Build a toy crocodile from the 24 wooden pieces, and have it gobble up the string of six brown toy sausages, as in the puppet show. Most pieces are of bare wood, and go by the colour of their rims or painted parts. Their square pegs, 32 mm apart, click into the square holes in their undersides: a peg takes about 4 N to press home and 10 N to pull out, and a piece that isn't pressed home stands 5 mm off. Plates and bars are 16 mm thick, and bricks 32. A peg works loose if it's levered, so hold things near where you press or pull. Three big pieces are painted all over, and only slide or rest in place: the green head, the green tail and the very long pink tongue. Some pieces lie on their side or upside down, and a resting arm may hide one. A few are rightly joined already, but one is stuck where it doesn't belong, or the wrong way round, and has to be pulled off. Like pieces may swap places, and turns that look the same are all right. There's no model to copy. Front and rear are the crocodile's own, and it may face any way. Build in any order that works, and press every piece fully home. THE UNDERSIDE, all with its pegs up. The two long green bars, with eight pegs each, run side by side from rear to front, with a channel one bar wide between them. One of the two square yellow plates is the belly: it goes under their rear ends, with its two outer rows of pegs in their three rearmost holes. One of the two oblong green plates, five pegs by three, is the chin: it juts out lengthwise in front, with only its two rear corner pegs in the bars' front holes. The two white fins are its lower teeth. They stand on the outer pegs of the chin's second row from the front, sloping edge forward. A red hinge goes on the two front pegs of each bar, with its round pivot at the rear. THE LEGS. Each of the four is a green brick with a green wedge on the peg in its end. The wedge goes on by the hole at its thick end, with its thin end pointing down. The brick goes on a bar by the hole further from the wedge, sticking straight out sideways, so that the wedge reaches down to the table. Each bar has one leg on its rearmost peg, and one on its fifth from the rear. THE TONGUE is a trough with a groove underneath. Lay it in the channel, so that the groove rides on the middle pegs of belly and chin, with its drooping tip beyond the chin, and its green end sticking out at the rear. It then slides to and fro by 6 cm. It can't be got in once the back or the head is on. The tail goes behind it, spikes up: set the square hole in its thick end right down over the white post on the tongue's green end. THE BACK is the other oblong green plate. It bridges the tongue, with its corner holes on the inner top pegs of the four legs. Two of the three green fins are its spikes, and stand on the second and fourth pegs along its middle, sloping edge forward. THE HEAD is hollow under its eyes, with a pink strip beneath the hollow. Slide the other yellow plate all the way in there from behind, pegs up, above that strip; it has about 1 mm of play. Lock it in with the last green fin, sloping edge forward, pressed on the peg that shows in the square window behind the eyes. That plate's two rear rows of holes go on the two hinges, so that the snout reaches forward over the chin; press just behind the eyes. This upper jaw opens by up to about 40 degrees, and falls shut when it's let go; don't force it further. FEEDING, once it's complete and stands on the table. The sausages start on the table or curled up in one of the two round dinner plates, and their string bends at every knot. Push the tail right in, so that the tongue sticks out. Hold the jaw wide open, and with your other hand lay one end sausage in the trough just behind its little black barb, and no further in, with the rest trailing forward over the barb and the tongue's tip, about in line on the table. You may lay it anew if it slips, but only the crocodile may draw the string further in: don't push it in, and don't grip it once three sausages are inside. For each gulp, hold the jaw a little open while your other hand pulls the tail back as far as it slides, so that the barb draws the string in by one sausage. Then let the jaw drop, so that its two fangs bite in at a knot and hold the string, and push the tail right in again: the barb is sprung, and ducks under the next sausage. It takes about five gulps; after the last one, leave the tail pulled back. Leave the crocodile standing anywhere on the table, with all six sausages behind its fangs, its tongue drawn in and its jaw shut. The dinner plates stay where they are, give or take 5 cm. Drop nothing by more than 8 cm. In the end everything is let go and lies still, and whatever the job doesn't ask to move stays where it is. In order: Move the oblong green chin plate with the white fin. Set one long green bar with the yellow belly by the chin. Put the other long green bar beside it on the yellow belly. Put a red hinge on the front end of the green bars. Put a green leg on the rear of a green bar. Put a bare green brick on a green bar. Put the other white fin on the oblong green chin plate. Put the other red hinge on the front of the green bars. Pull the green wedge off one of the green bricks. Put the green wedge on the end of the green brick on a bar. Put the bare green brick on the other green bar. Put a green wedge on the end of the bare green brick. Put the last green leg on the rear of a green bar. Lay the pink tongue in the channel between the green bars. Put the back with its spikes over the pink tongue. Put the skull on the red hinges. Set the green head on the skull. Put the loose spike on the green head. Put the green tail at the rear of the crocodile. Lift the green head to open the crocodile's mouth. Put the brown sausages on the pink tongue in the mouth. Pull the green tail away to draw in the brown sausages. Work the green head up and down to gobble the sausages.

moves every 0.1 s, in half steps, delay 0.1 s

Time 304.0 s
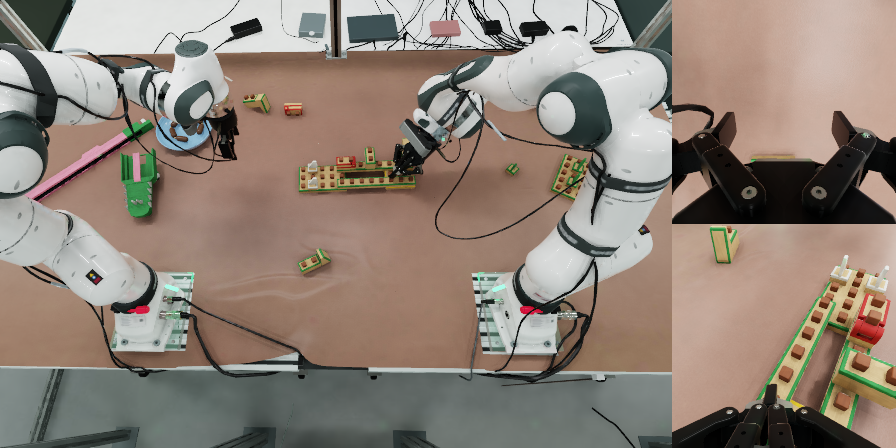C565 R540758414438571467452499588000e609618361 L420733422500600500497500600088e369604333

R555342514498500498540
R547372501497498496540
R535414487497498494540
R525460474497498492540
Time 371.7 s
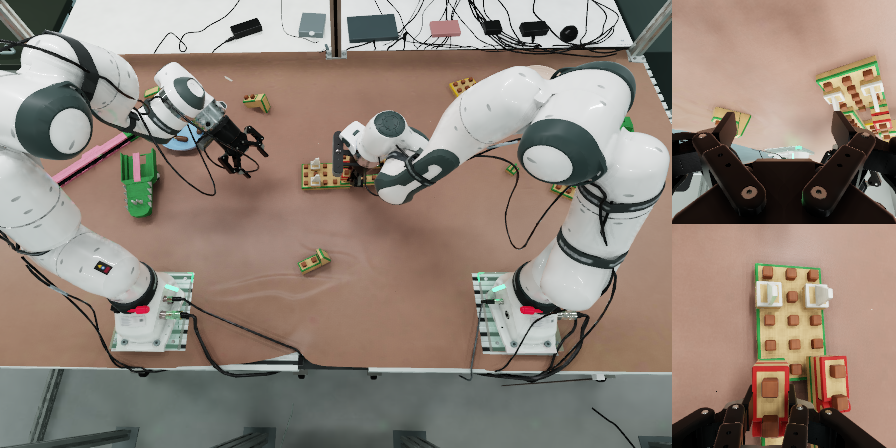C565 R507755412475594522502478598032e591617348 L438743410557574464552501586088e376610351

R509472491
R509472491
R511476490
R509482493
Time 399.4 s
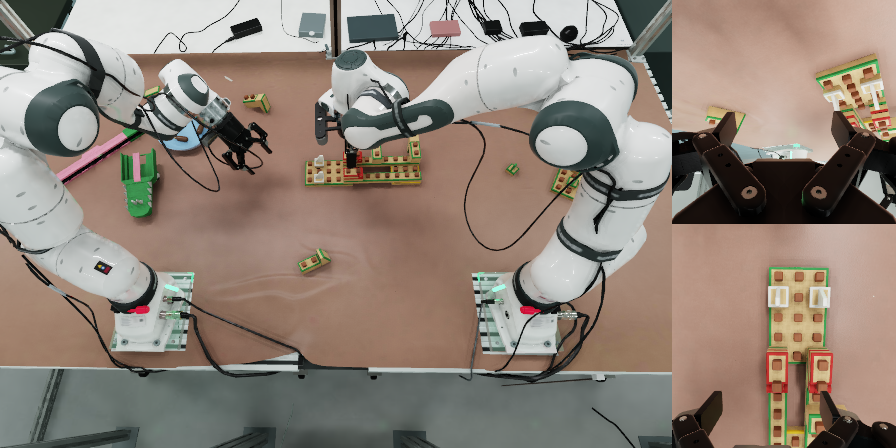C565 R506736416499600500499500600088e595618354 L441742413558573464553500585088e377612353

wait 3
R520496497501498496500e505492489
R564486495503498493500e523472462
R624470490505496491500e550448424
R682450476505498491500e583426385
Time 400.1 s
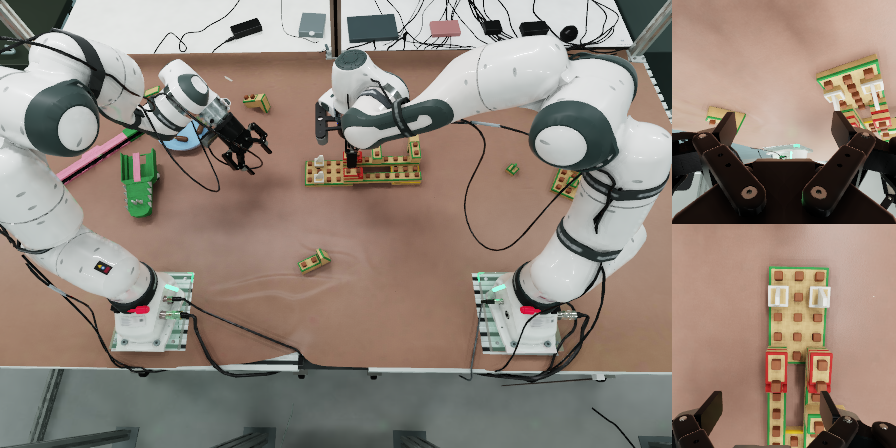C565 R510737417501600499497501600088e598616351 L441743413558573464553500585088e377612353

R714434457504502497500e615414358
R705430438503504504500e632420352
R662444433501504508500e619438374
R603466443503502508500e586462409
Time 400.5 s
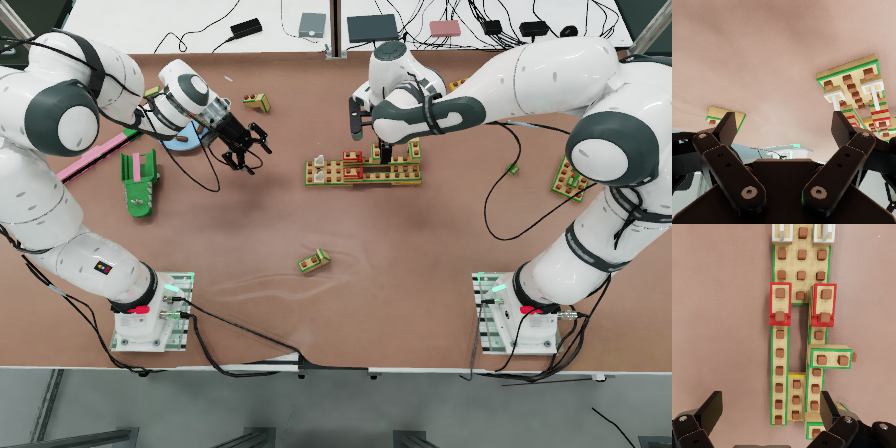C565 R537729414503600499498501600088e607608340 L441743413558573464553500585088e377612353

R552484456503500506500
R520496469
R507502481
R507502489
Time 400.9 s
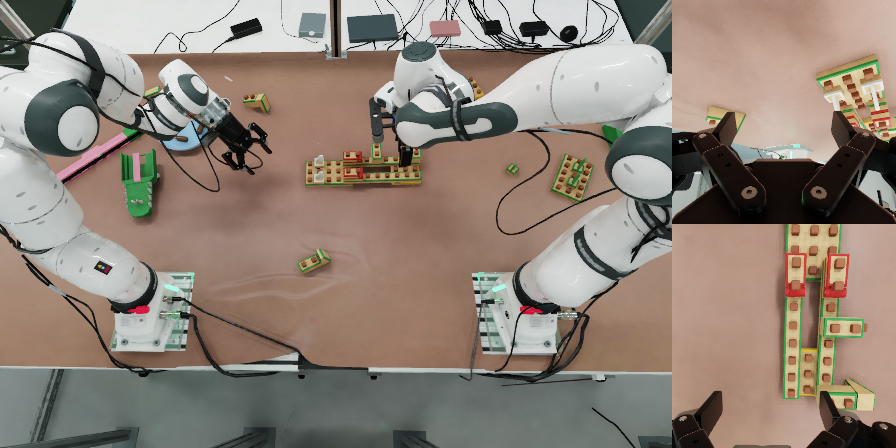C565 R542727410502600499497501600088e614605332 L441743413558573464553500585088e377612353

R509500493
R509498493
R509494493
R505492493
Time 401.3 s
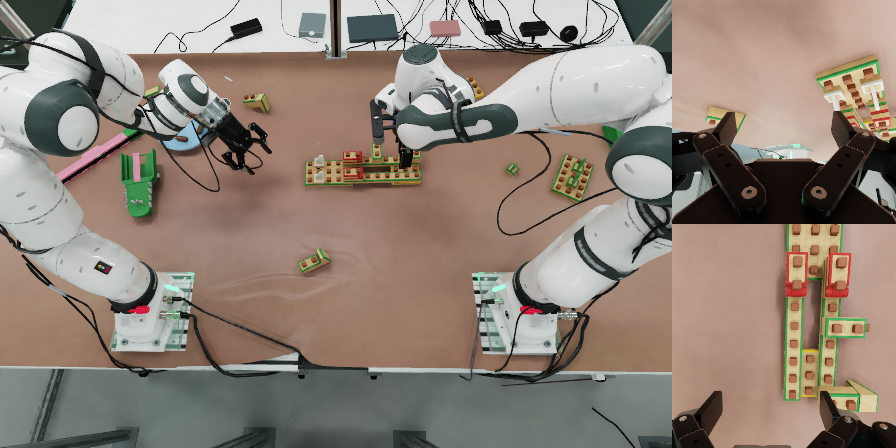C565 R543728410501600500498500600088e614605332 L441743413558573464553500585088e377612353

R503492493
R501494496
hold
hold
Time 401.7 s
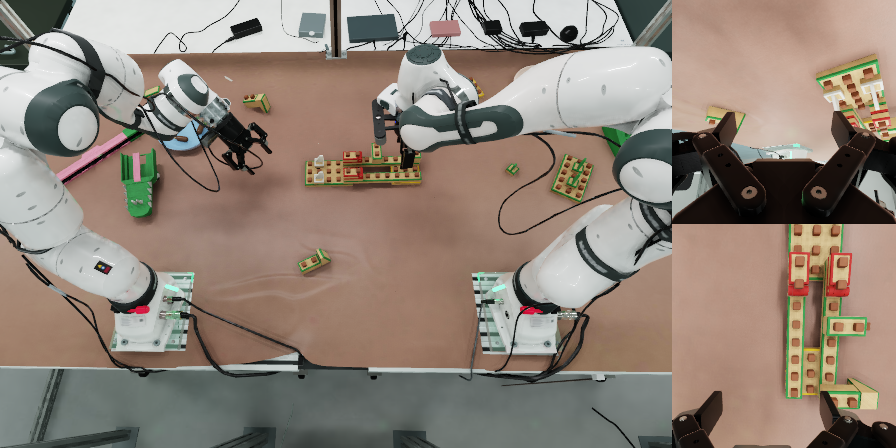C565 R543727409500600500498500600088e616604331 L441743413558573464552500585088e377612353

R498504502
R498504502
R498504502
R498504502
R498504502
R498504502
R498504502
R498504502
R498504502
R498504502
R498502502
R498502502
R499502504
R499500504
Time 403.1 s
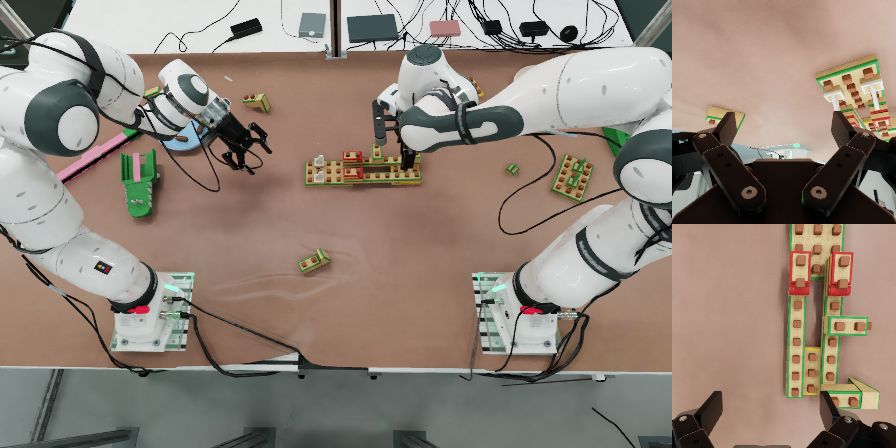C565 R543727408500600500498500600088e616604331 L441743413558573464552500585088e377612353

R499498504 L507502489502508502500e504500497
R498498502 L526512458509528505500e515500494
R498498502 L550524414518560510500e534502485
R498498502 L572540367529596516500e555502474
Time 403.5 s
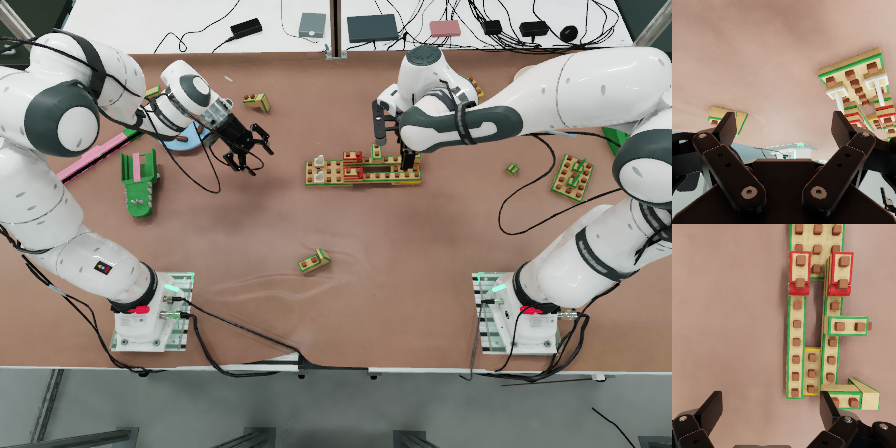C565 R543727408500600500498500600088e615604331 L444743408555573461561497579088e379612352

L587550332539628519500e571504462
L592552311547652516500e580504450
L590550305550668509500e582506440
L582546313549678503500e579508432
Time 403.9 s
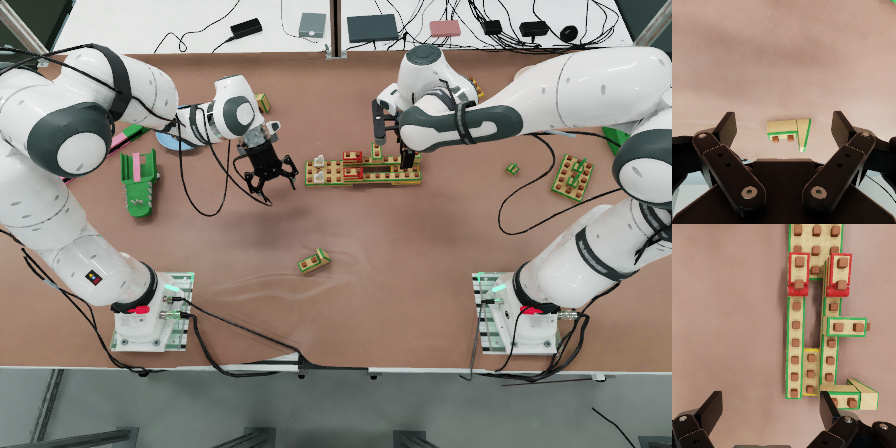C565 R543727409500600500498500600088e615604331 L459750379517586451598491518088e388612345

L572540326546676499500e570508427
L567532345542668496500e563510428
L560526370534650495500e551510434
L549520402528622496500e543512447
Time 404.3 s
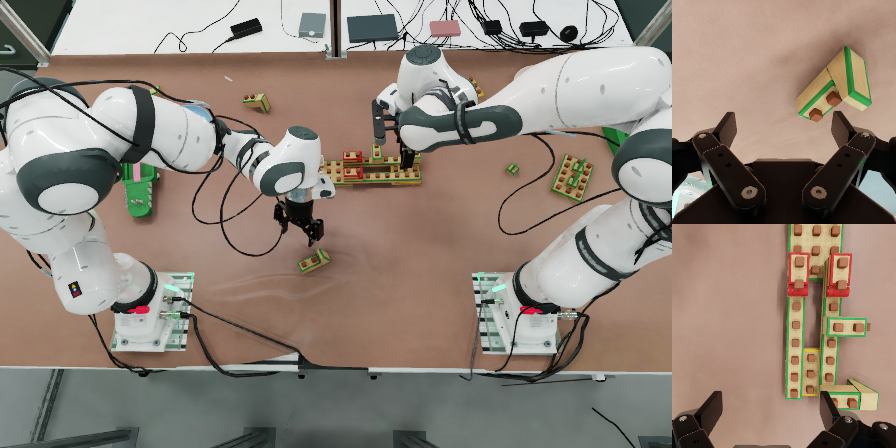C565 R543727409500600500498500600088e615604331 L469754348483595472575494434088e396612334

L535516447520586497500e534512467
L523514489514550500500e526512486
L513514520508526501500
L509512533507512503500
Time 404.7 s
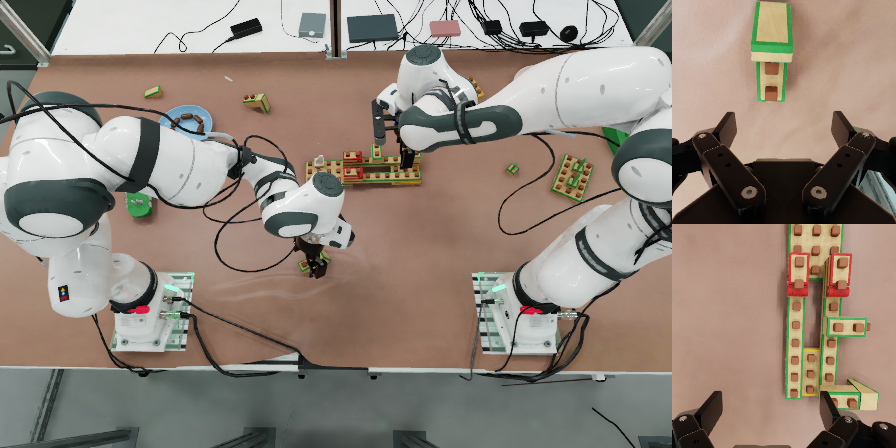C565 R543727409500600500498500600088e615604331 L473754337478596484549497413088e398612328

L511512533507508503500
L510512531507506503500
L512512527508506503500
L511510521507504503500
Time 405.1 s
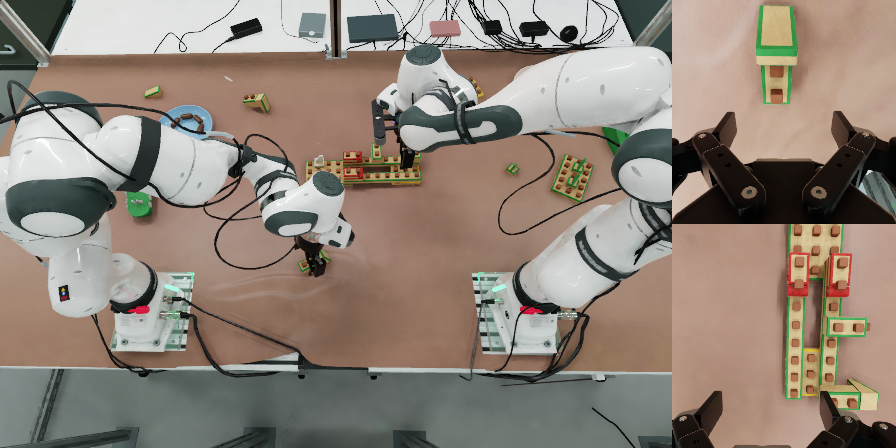C565 R543727409500600500498500600088e615604331 L473755340478597486546498411088e399612328

L510508515
L507504507
hold
L497496496
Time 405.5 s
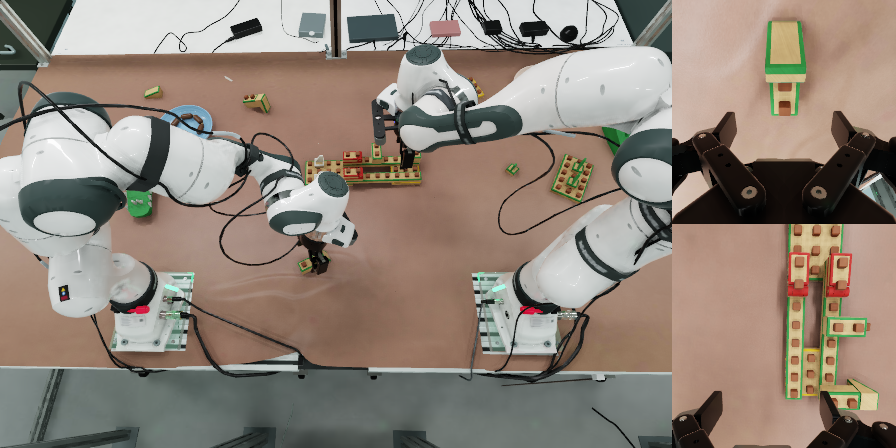C565 R543727409500600500498500600088e615604331 L474757342477597488545499411088e401613329

L495494495
L495494495
L495494497
L496494499
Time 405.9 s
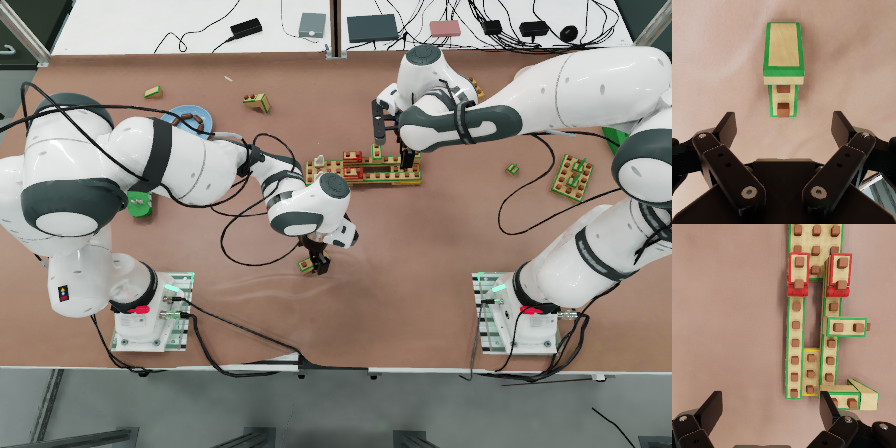C565 R543727409500600500498500600088e615604331 L474757341477596488545500411088e402614329

L496494501
L496494501
L496494501
L498494500
L498494498
L498496498
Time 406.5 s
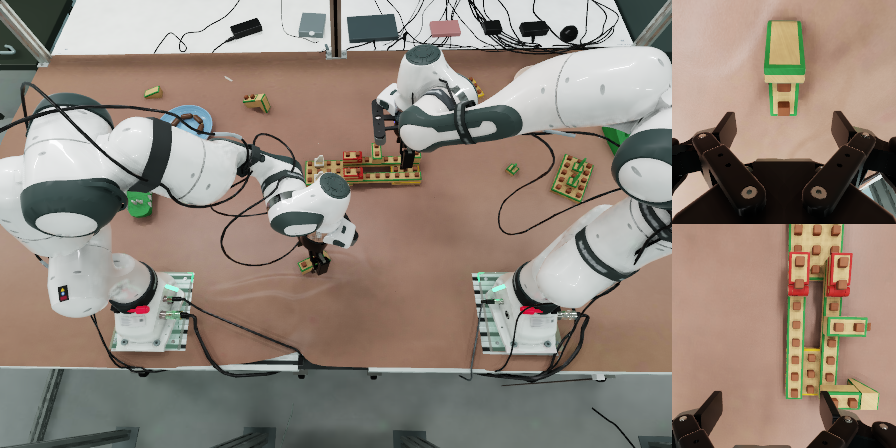C565 R543727409500600500498500600088e615604331 L474756342476596488546500411088e402613329

L498498498
hold
L496500499
L496502499
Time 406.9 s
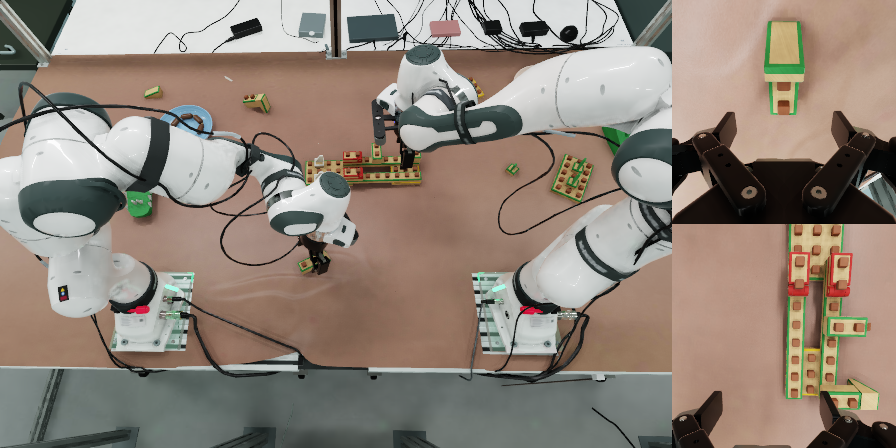C565 R543727409500600500498500600088e615604331 L474756342477596488546500411088e401613329

L496502499
L492522497500502500470
L486544498500504500470
L485562496500504498471
L487576496500502498486
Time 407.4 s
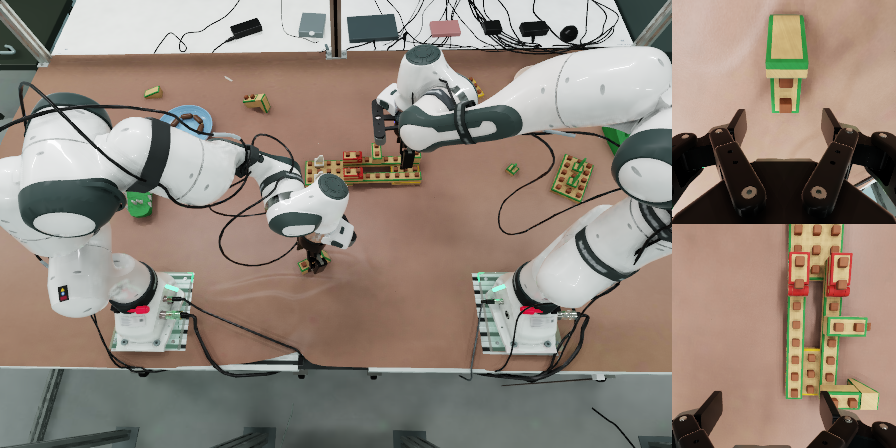C565 R543727409500600500498500600088e615604331 L472758341476596489545501411057e402614329

L493574495
L499570494
L506552497
L510536499
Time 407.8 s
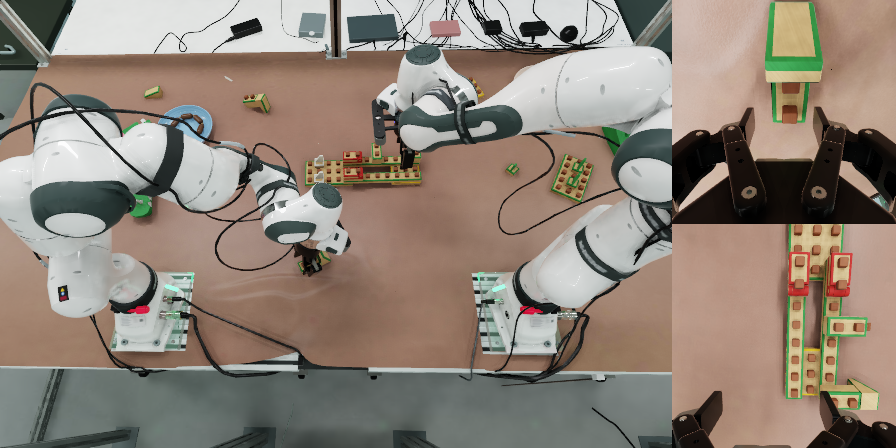C565 R543727409500600500498500600088e615604331 L469766340476596489545501411057e404615329

L512524500
L514518500
L514516500
L512516500
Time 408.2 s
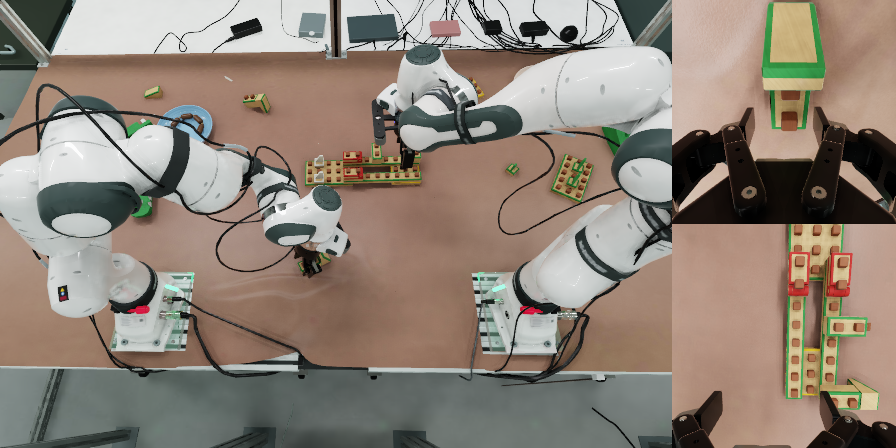C565 R543727409500600500498500600088e615604331 L470767341476597489545501411057e406616330

L510514499498502498460
L508510499498502500460
L508504499498502500460
L508500499498502500460
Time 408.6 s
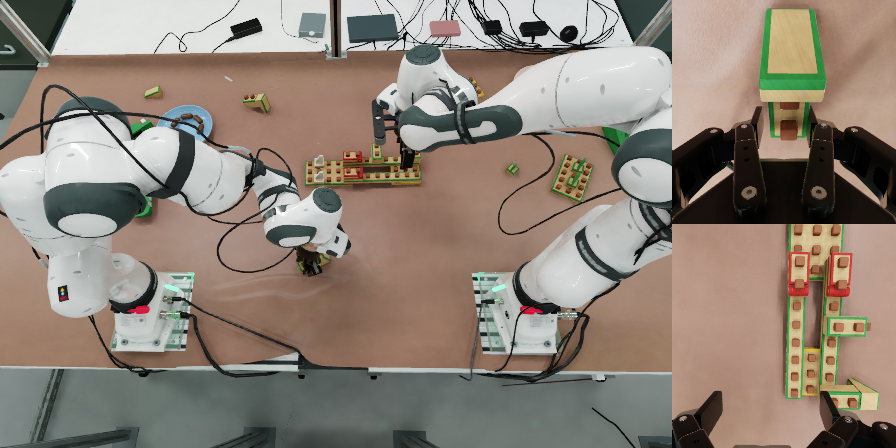C565 R543727409500600500498500600088e615604331 L470769341476597489545501411033e407617330

L506498499498502500468
L502498498498500500468
L498498498498500500468
L496498499
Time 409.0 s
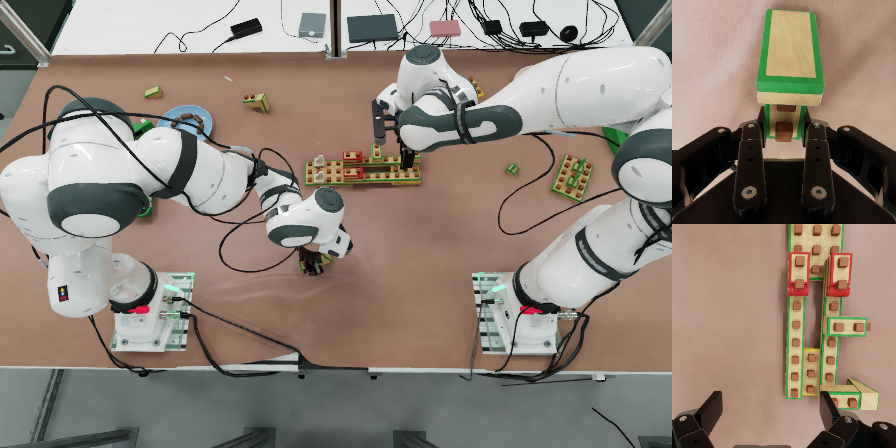C565 R543727409500600500498500600088e615604331 L471769341477597489544500410032e407617330

L496498499
L496498499
L496498499
L496490499
L496480499
L498452498
L500426498
L500394498
L498372498
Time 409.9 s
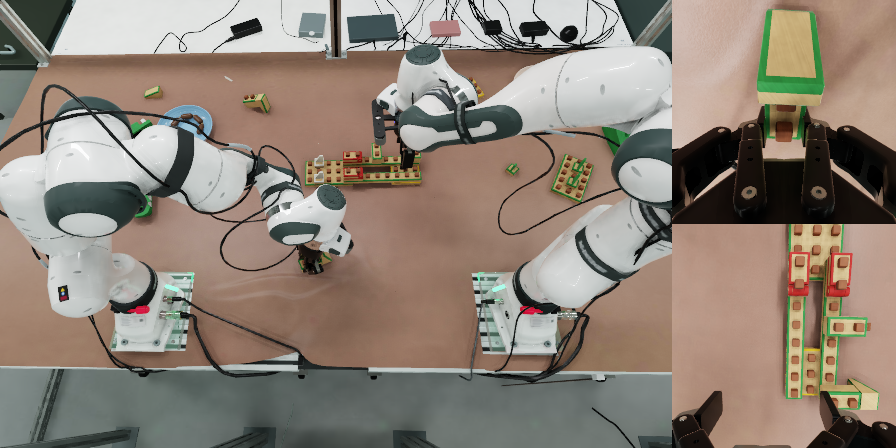C565 R543727409500600500498500600088e615604331 L471764341475596488544500410032e405616330

L495396497
L492428497
L490464497
L487488496
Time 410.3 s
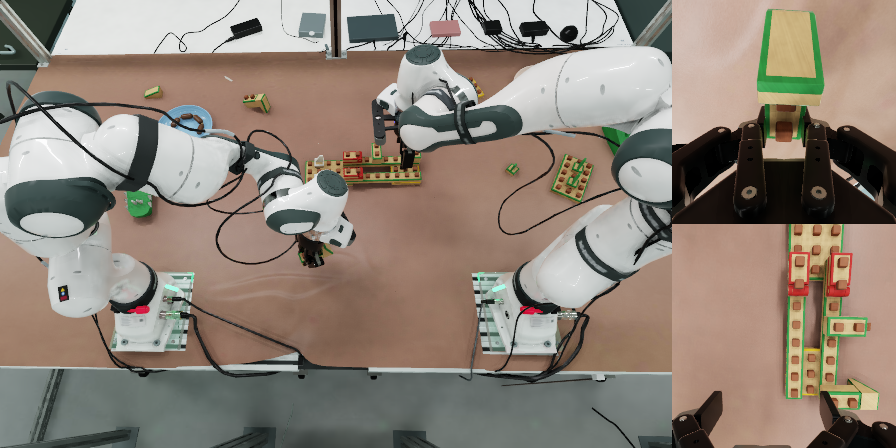C565 R543727409500600500498500600088e615604331 L472752341476596488543500410032e398612328

L485496496
L487496496
L491494495
L495492497
